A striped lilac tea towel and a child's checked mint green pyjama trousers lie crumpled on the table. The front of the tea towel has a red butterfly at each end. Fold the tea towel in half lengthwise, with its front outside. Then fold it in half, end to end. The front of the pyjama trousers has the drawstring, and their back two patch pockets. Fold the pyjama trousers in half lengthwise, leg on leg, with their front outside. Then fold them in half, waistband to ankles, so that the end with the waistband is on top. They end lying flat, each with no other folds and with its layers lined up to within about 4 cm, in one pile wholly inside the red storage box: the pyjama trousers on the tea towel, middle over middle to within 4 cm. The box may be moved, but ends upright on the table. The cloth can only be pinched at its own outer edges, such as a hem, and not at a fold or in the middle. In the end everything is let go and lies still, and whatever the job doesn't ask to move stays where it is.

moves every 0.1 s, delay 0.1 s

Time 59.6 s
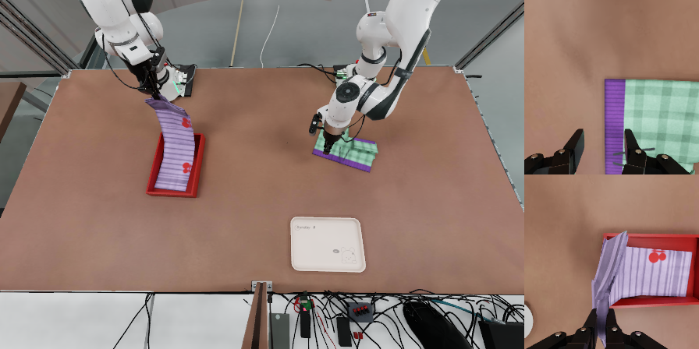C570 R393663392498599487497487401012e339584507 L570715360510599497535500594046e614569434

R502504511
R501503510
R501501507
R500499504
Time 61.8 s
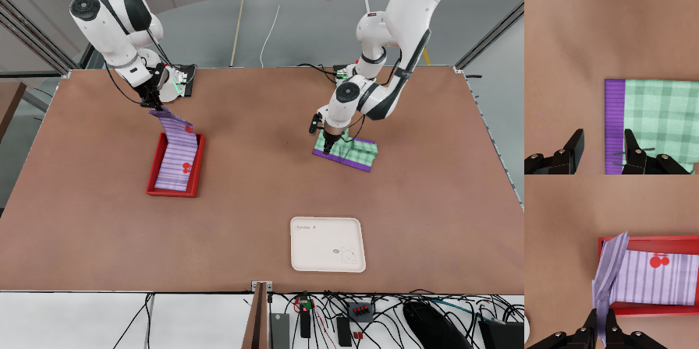C570 R394670380501600498494499400012e346572488 L570715360510599497535500594046e614569434

R487521446502498502490
R486523450
R485524452
R484524453499498501490
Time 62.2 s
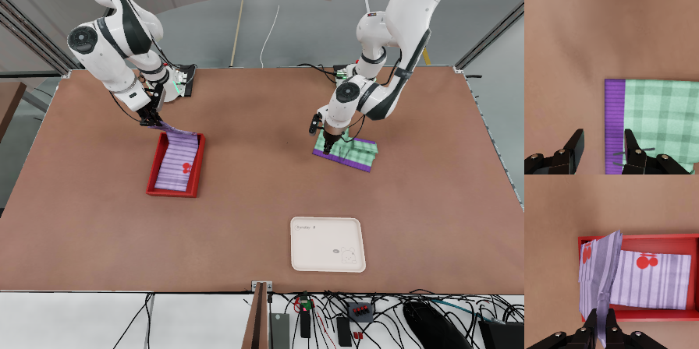C570 R392676367501600501494501400012e353566471 L570715360510599497535500594046e614569434

R483525453499497501490
R483526454499497502490
R484528454499498502490
R485529455
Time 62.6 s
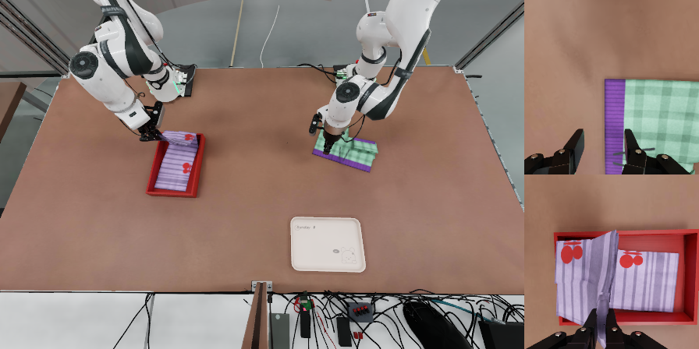C570 R390684355501600501494501400012e358565458 L570715360510599497535500594046e614569434

R485531455
R485531456
R486532457
R486532458
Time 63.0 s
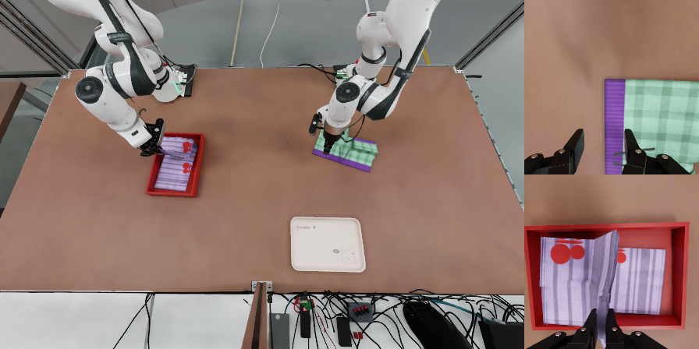C570 R387693345500600501494501400012e364567445 L570715360510599497535500594046e614569434

R487533459
R487534459
R488535460
R488536461
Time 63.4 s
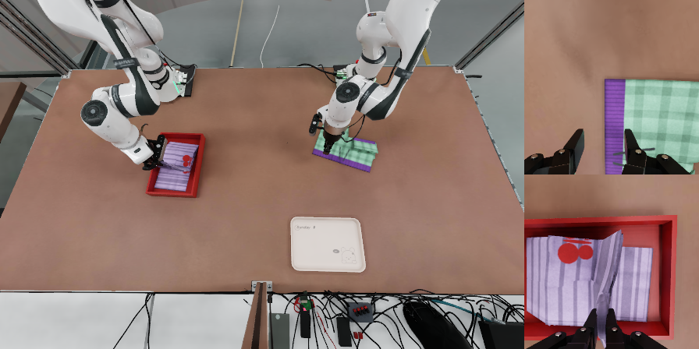C570 R386703335500600501494501400012e369570432 L570715360510599497535500594046e614569434

R489538462
R490538463
R491538467
R492537470499497499490
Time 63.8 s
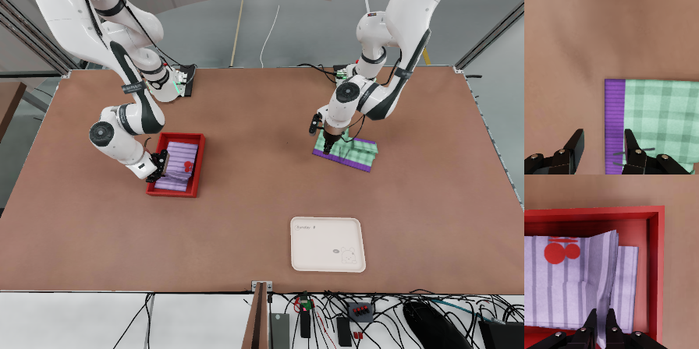C570 R384715327499600501494501400012e372576420 L570715360510599497535500594046e614569434

R493535473499497499490
R493534475
R494523481498498500518
R494513486498498500518
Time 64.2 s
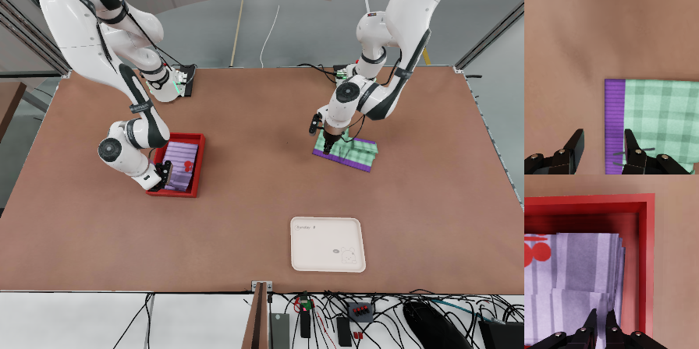C570 R384725321499600502494502400012e375582411 L570715360510599497535500594046e614569434

R495504490498498499518
R495498493498498499509
R494496493
R493496494
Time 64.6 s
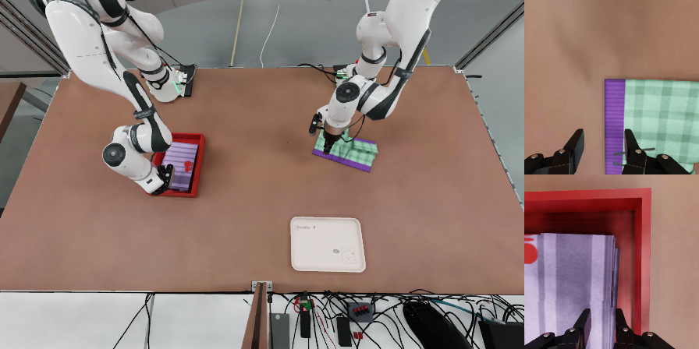C570 R384727320499600501495501400030e375584409 L570715360510599497535500594046e614569434

R494497496
R496498498
hold
R501499501
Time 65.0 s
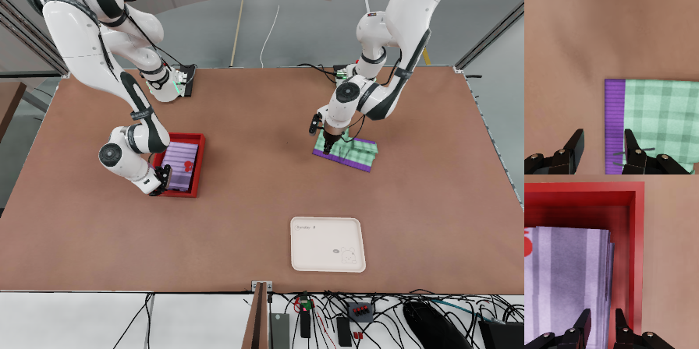C570 R382727319500600500496500400030e375584409 L570715360510599497535500594046e614569434

R502499502
R501479502
R500460502
R499439502500500500508
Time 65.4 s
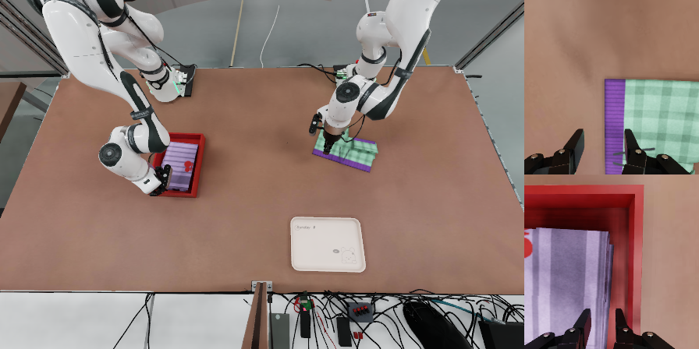C570 R383723318501600499496499400030e373582412 L570715360510599497535500594046e614569434

R498424505501500500508
R495416507501500501516
R492416508501500503509
R491442508501501503508
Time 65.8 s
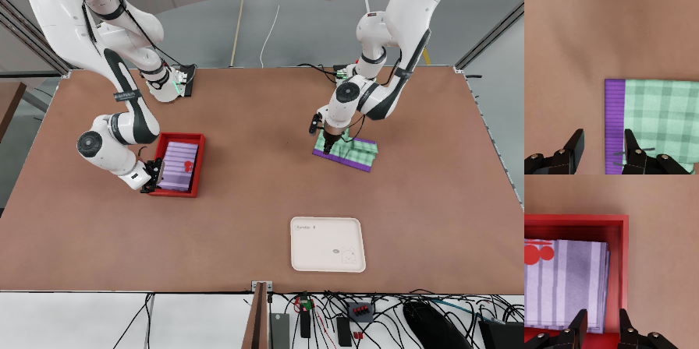C570 R385702317503600499498499400046e371576419 L570715360510599497535500594046e614569434

R491468508501502504500
R491491507502502504500
R490503506502502505500
R490505505502502505500
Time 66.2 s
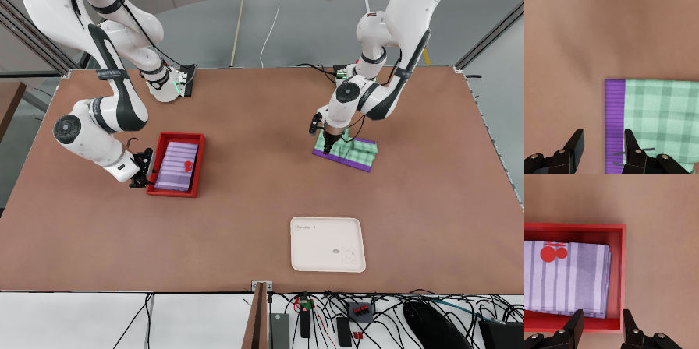C570 R385693318504600498498498400046e369573425 L570715360510599497535500594046e614569434

R491504504502502505500
R493503503502502503500
R496502501
R498502500
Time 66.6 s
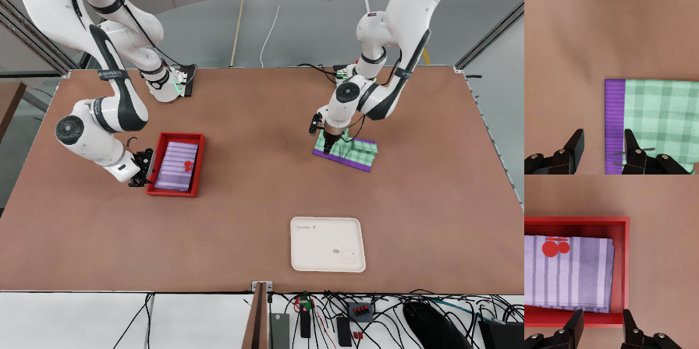C570 R382694319501600500496500400046e369573425 L570715360510599497535500594046e614569434

hold
R502501499
R502500498
R501499498
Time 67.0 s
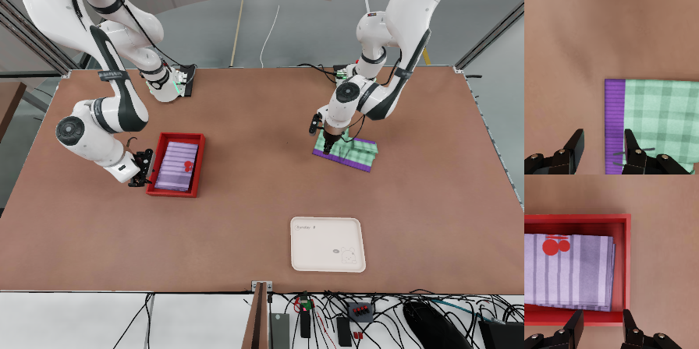C570 R382694320500600500496500400046e369573425 L570715360510599497535500594046e614569434

R500499498
R500499498
R500499498
R501499498
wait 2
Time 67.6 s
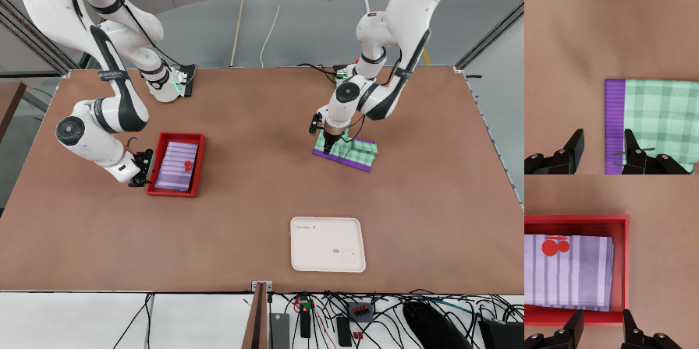C570 R382694319500600500496500400046e369573425 L570715360510599497535500594046e614569434

hold
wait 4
L499513501
L497526502500502500500
L496536502
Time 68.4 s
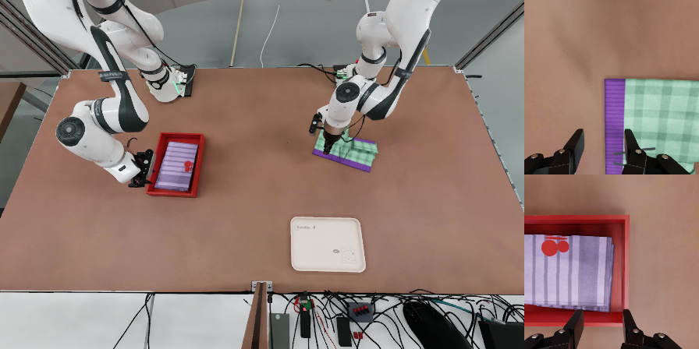C570 R382694319500600500496500400046e369573425 L570716360510599495537501593046e614570432

L494541503
L493537502
L493532501
L493526498
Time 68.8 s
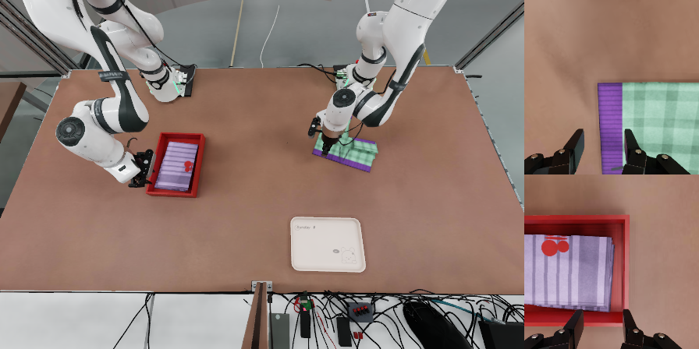C570 R382694319500600500496500400046e369573425 L571726362509599496538500592046e613572426

L492521496
L492517495
L492516495
L493515495
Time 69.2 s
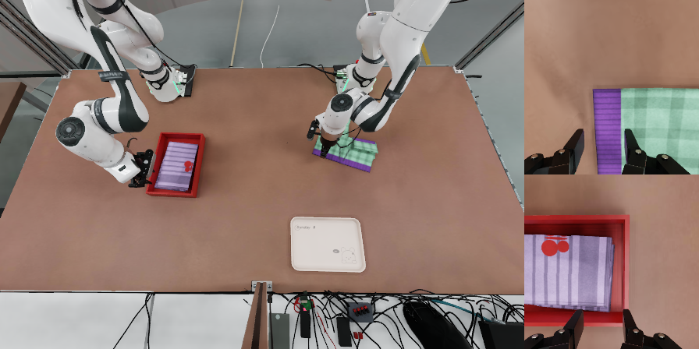C570 R382694319500600500496500400046e369573425 L571730362509599496538500592046e612575421

L493515496
L493513496
L493512496
L493512496
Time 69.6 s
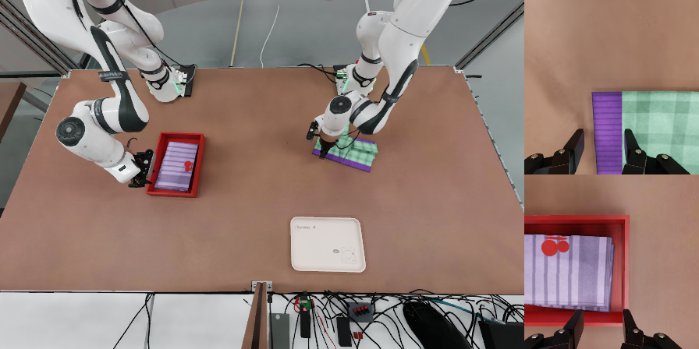C570 R382694319500600500496500400046e369573425 L570733362509599496538500592046e612576419

L494510496
L494508496
L494507496500498500460
L494506496500498500460
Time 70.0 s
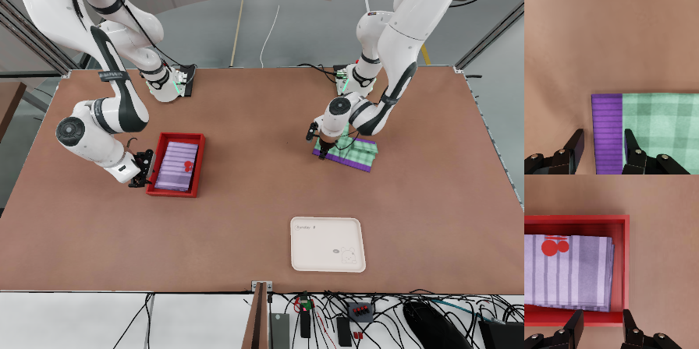C570 R383694319500600500496500400046e369573425 L570733361509599496538500592035e611576418

L494506496500498500460
L494506498500498500473e496505493
L493506499500498500488
L494506499500498500488
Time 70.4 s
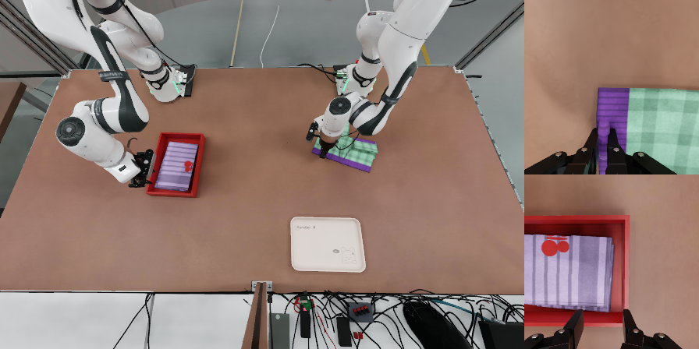C570 R383694319500600500496500400046e369573425 L571733361509599496538500592012e611576418

L494506498500498500488
L494506498
L494506498
L494506498
L494506498
L495505498
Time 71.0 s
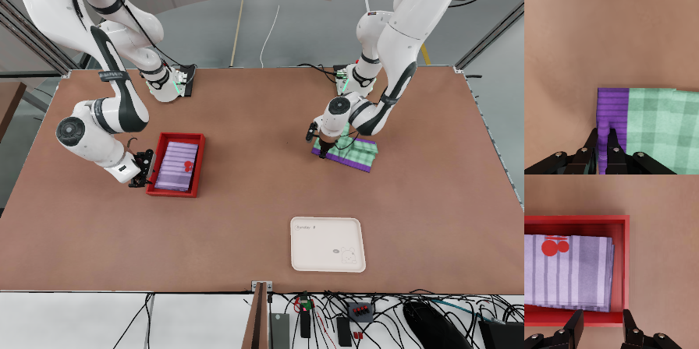C570 R383694319500600500496500400046e369573425 L570733361510599495537501593012e611577418

L496505499
L497505500
L498505500
L498505501
L498505501
L499505501
L499505501
L499505501
L499505501
L499505501
L499505501
L499505501
R504500504 L495501502
R508501508 L492497503
R518502516500500499500 L488493504501503500490
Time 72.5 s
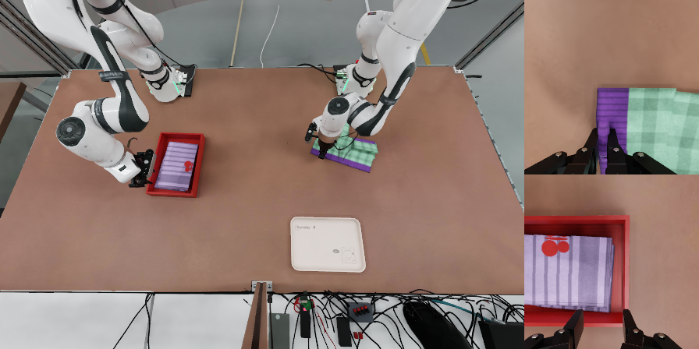C570 R383694319500600500496500400046e369573425 L569733360509599495537501593012e610577418

R526503524500500498500 L485489505501507500490
R533503532 L482490506501509499490
R537501536499500497500 L481491507502510499490
R537500537498500497500 L481492507502511498490
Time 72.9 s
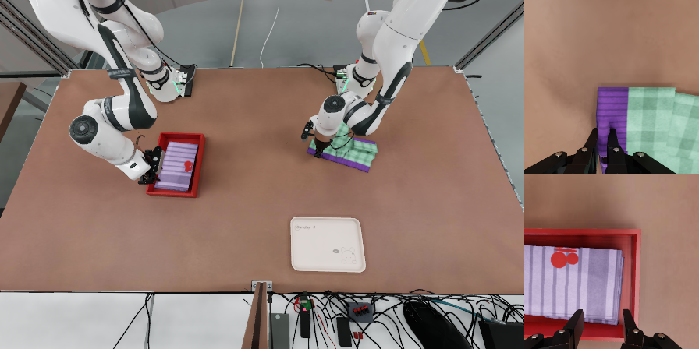C570 R392696325501600503497503400046e370572427 L563732361508600494542502591012e609577418

R536499537497500497500 L480494506502512498490
R535500537497500497500 L478495506502513498490
R534500537497500497500 L477496506502513499490
R534500537497500496500 L476497506501513499490
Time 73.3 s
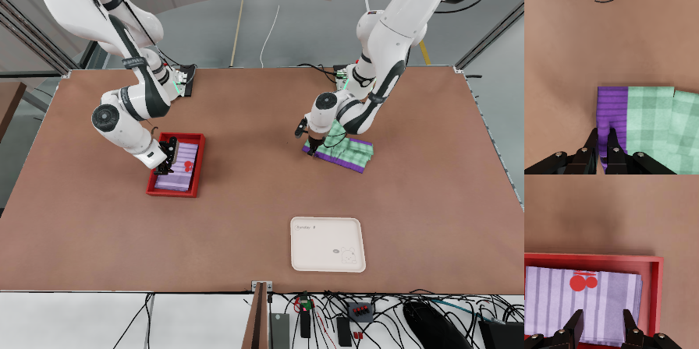C570 R404697334503600502499502400046e371571432 L555731363508600494550502586012e607577418

R534500536497501496500 L476497506501513498490
R534500536498501497500 L475497506501513498490
R534500536498501497500 L473496506501514498490
R534500535498501497500 L472496505501514498490
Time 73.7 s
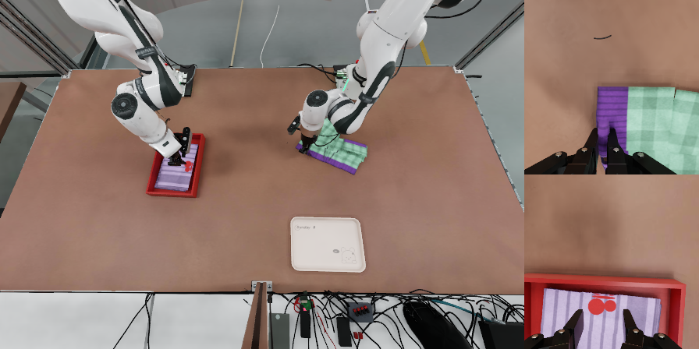C570 R415698344506600503500503400046e372569436 L547731366507600493559502581012e604579417

R534501535497500496500 L471496505501514498490
R533501535497500496500 L470496505501513498490
R533500535497500496500 L469496506501513498490
R533500535498501497500 L467496506501513498490
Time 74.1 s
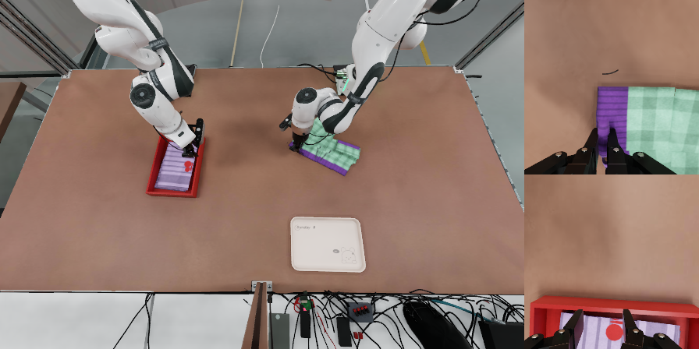C570 R428699354509600502501502400046e373568439 L536731368506599492568502573012e600581416

R533499535498501497500 L466496506501514498490
R533500534498501497500 L465496506501513498490
R533500534497501496500 L464496507501513498490
R532500533497501496500 L462496507501513498490
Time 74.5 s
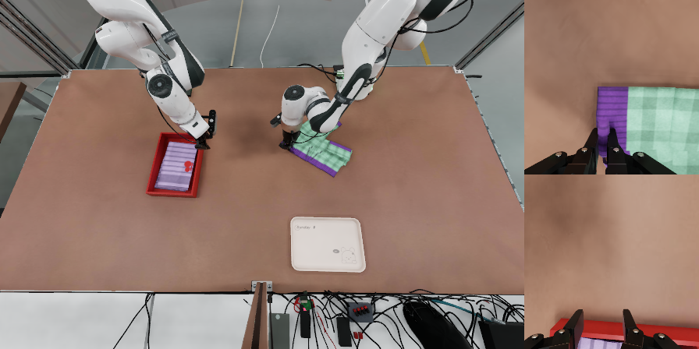C570 R438700363511599503502502400046e375568441 L526731370505599491574502567012e597583415

R532500534497501496500 L461496507501513498490
R520498524498501497500 L473496504501510498534
R509497515 L486496501501507498534
R500496506 L497495498501505498534
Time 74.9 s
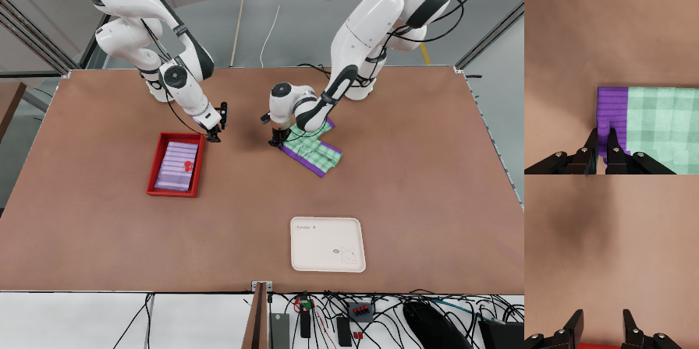C570 R447701370513599503503502400046e376568443 L516732373505599491579502561025e593586414

R496496503498502499500 L502494497501504498521
R496496502498502499500 L504493497501504498508
R496496502498501499500 L504493498501504498500
R496496503 L503494499501503499500
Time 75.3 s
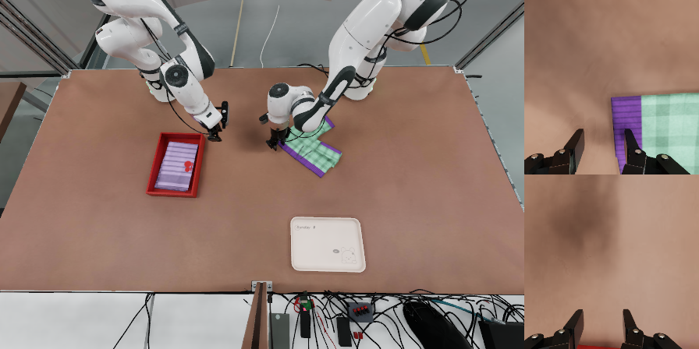C570 R447701370513599502502502400046e376568443 L516732372506599491580501560046e592587413

R497497503 L503495500
R498498502 L502496501
L502497501
L502497502
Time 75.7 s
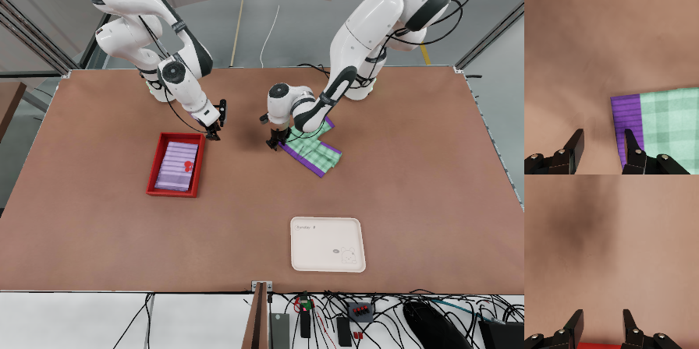C570 R446700371514599501502500400046e374567445 L516731372506599491581500558046e593587413

R502501499 L501498502
R502501499 L504484498
R502501499 L507469494
R502501499 L510460491
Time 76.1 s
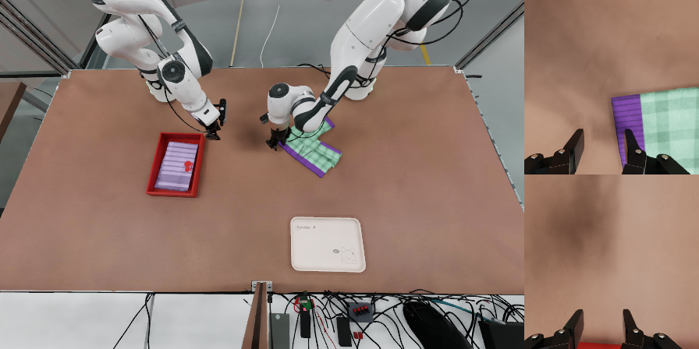C570 R446700371514599501502500400046e374567445 L516729371506600492581500558046e594585414

R501501499 L516458483
R501501499 L522463478
R501501499 L527470476
R501501499 L529475474
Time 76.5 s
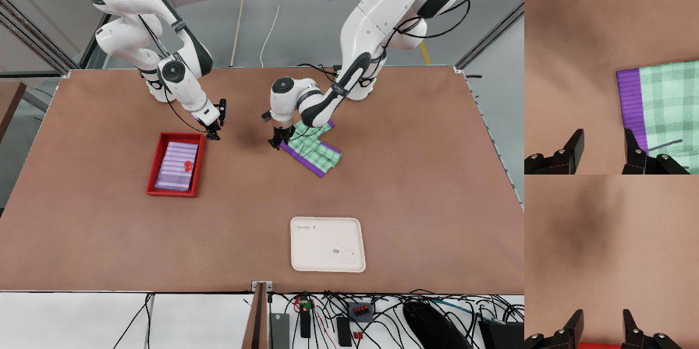C570 R446700371514599501502500400046e374567445 L520717364506599491581500558046e599581417

R501501499 L527479476
R501501499 L522482480
R501501499 L518484484
R501501499 L511489492
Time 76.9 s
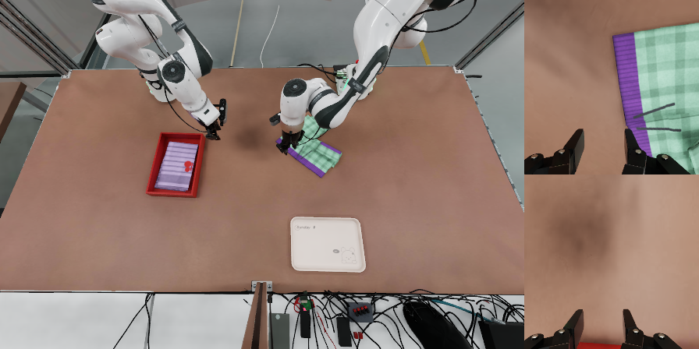C570 R446700371514599501502500400046e374567445 L528711356506599491581500558046e604578419

R501501499 L508490494
R501501499 L507491495
R501501499 L507492494
R501501499 L507492493
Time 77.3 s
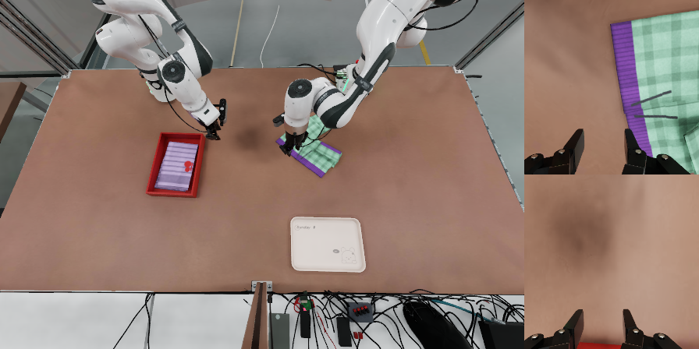C570 R446700371514599500502500400046e374567445 L530708353506599491582500558046e605577420

R501501499 L506492493
R501501499 L505492493
R501502499 L504492494
L504492494
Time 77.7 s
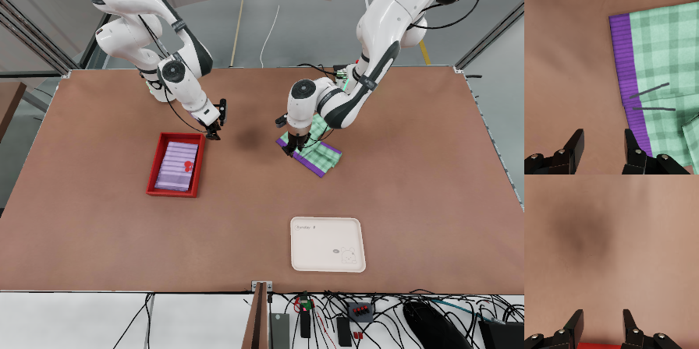C570 R446700371514599501502500400046e374567445 L533707351507599491582500558046e606576421

L502494495
L500495497
L499496498
L498497499
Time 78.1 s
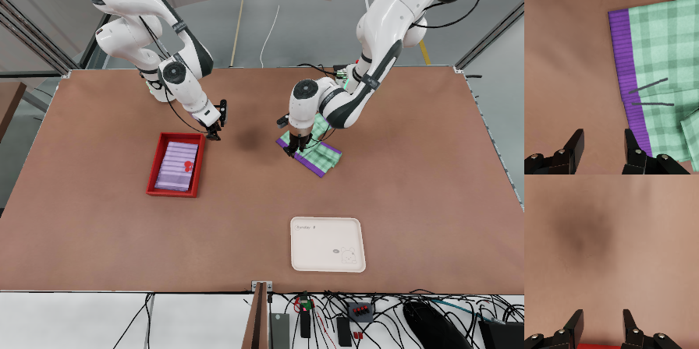C570 R447701371514599501502501400046e375567445 L533706351507599491582500558046e607576421

L499497499
L499497498
L500498499
hold
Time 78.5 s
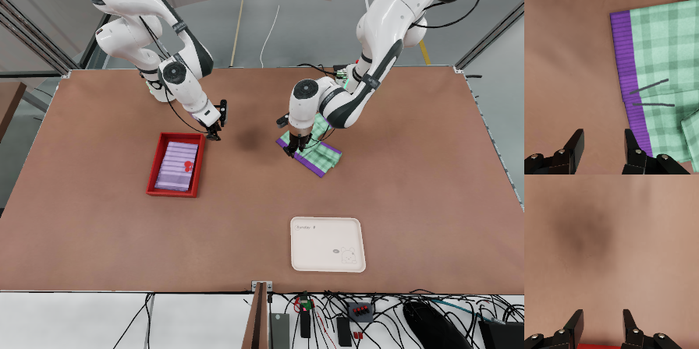C570 R447701371514599501502501400046e375567445 L533705350506599491581500558046e607576421

hold
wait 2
R513502501499504500500 L505503498501499501500
R526505501499508500500 L509505496502498501500
R539508502499511500500 L514507494503497502500
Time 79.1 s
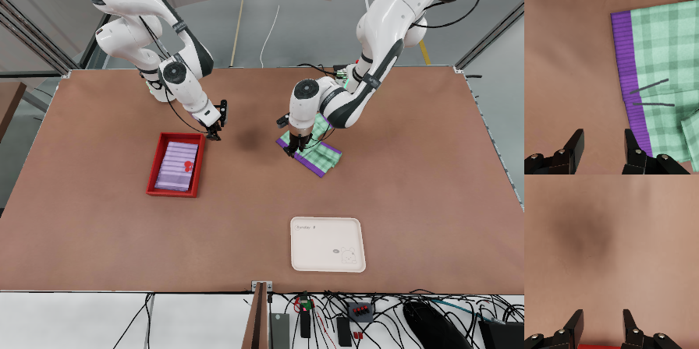C570 R448700371514599500498501400046e376568444 L533705350505600492581500559046e607576421

R545512501499512501500 L516508493503497502500
R547514499499512501500 L516510494503497503500
R546515497499512501500 L515511494503497503500
R546515496499512501500 L513512495503497504500
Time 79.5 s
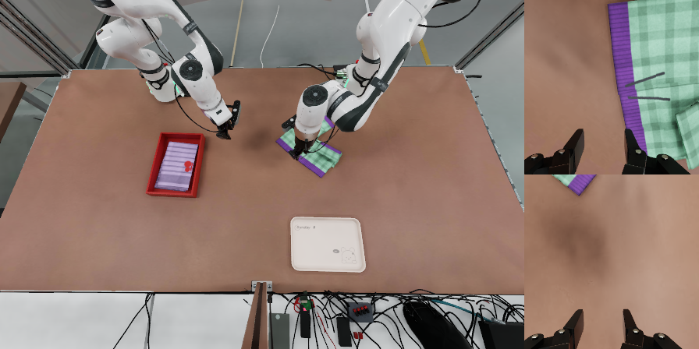C570 R462703373515599498484501401046e381570440 L539706347504600496579499562046e609576420

R545514496499512501500 L512513495503497504500
R546513497499511501500 L512513494503497504500
R546512497499511501500 L511514493503497504500
R546512497499512501500 L510515493502497505500
